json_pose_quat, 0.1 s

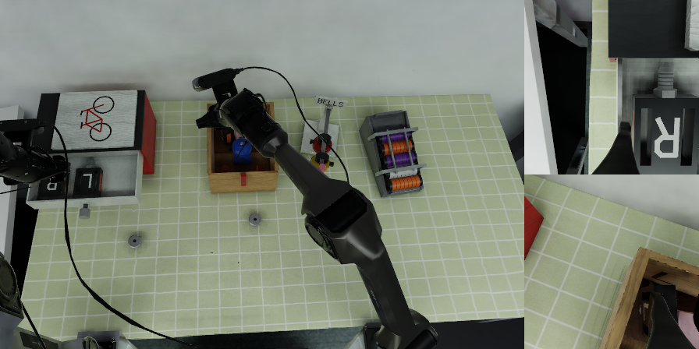R 512 27 128, 51 19 -84, 35 -94 0, 24. L 365 397 136, 25 1 -97, 2 -100 0, 63. Camera -1 -7 909, 41 -6 -91, -5 -100 4
{"right": {"position": [0.512, 0.027, 0.128], "rotation": [0.048, -0.944, -0.169, -0.281], "gripper": 0.024}, "left": {"position": [0.365, 0.397, 0.136], "rotation": [0.004, -0.992, -0.010, -0.125], "gripper": 0.063}}

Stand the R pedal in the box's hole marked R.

{"right": {"position": [0.502, 0.031, 0.163], "rotation": [0.056, -0.941, -0.170, -0.286], "gripper": 0.048}, "left": {"position": [0.366, 0.398, 0.130], "rotation": [-0.001, -0.992, -0.014, -0.124], "gripper": 0.062}}
